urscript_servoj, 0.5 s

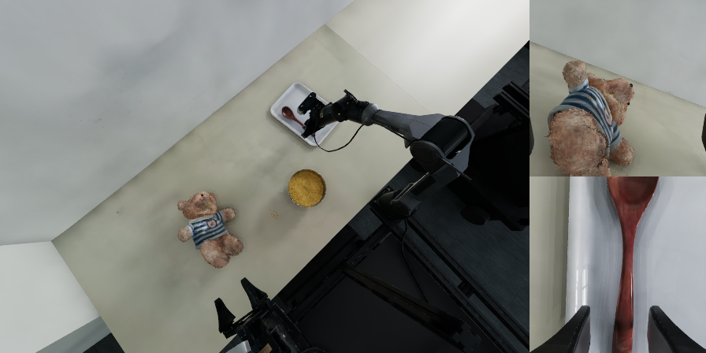R joints 1 108 -65 9 29 -15, 418 -299 64, 35 4 -94, 10 -99 0, 32. L joints -1 -3 -1 -23 14 -3, 186 273 217, 98 -11 -13, -5 -91 42, 99. Camera 259 83 826, 16 -15 -98, -69 -73 0
servoj([0.0166, 1.8915, -1.1370, 0.1538, 0.5127, -0.2666]) # right
rq_move(172) # right
servoj([-0.0169, -0.0466, -0.0136, -0.4066, 0.2379, -0.0487]) # left
rq_move(0) # left

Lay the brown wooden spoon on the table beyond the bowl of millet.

servoj([0.0077, 1.8919, -1.1472, 0.1618, 0.5089, -0.2693]) # right
rq_move(170) # right
